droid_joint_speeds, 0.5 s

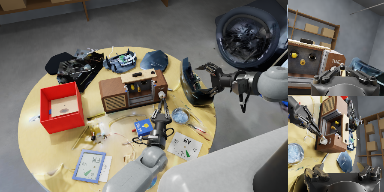R joints -14 0 -37 134 6 -28 -16, 473 -207 256, 74 32 -60, 62 3 78, 89. L joints 43 -63 39 -89 -37 -23 -28, 508 -81 120, 88 -48 4, -47 -85 25, 14. Camera -6 195 891, 58 -20 -79, -33 -94 0

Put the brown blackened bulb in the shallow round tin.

[0.00, 0.00, 0.00, 0.00, 0.00, 0.00, 0.00, 0.00, -0.30, -0.01, -0.05, 0.12, 0.17, 0.62, 0.92, 0.91]
